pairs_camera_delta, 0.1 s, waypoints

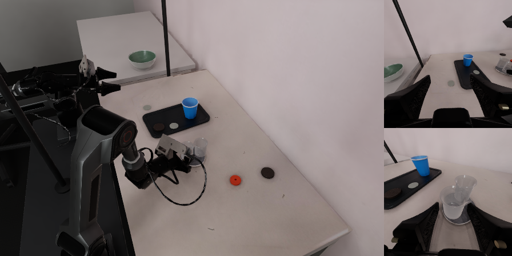R -27 93 873, 57 -20 80, 79 40 -46, 62. L -312 -186 978, 89 -7 45, 39 64 -67, 94. Camera 702, 0 -73 -69

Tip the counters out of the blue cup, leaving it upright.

R: position x=-22 y=-39 z=-63 rotation rx=+4.0 ry=+1.9 rz=-1.6 grip=-1 | L: position x=+0 y=+0 z=+0
